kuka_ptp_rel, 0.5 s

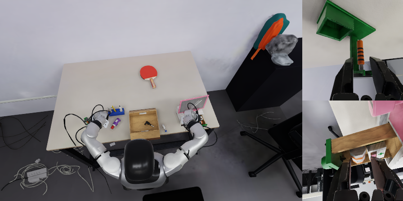R joints -83 -74 112 11 -4 35 63, 299 -375 82, 10 -57 -82, 99 -4 16, 29. L joints -91 57 -126 24 4 18 -59, 344 346 74, 20 62 -76, -95 31 1, 23. Camera -134 -40 1051, 54 -2 -84, -5 -100 -1

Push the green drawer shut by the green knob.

R: PTP_REL {A1 -9.18, A2 -7.28, A3 1.31, A4 -14.54, A5 -6.13, A6 4.53, A7 7.51}
R: GRIP(0.0)
L: GRIP(24.2)
